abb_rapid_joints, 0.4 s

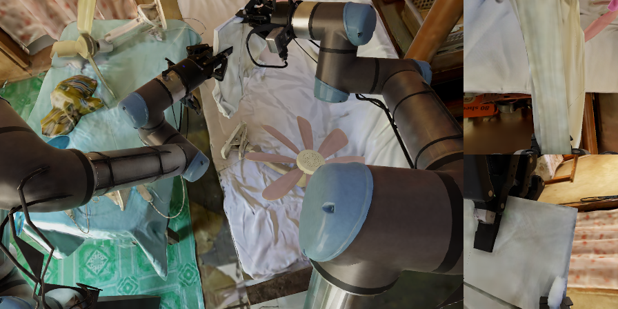R joints 90 -57 87 -166 -37 55, 756 -26 409, 43 80 -40, 22 34 91, 11. L joints 54 -50 104 -224 -91 0, 711 17 338, 79 -59 -17, 60 80 0, 17. Camera 133 -114 1030, 37 10 -92, 12 -99 -6
T_ROB_R: MoveAbsJ [90.1,-57.2,86.6,-166.4,-36.6,54.7], vmax, fine, tool0;
T_ROB_R: g_MoveTo 10.6;
T_ROB_L: MoveAbsJ [53.9,-49.6,103.8,-224.4,-90.9,0.5], vmax, fine, tool0;
T_ROB_L: g_MoveTo 17.0;

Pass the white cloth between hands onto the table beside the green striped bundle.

T_ROB_R: MoveAbsJ [87.5,-60.8,89.6,-162.5,-34.4,51.0], vmax, fine, tool0;
T_ROB_R: g_MoveTo 64.7;
T_ROB_L: MoveAbsJ [54.3,-51.1,104.2,-221.1,-91.4,0.5], vmax, fine, tool0;
T_ROB_L: g_MoveTo 0.2;
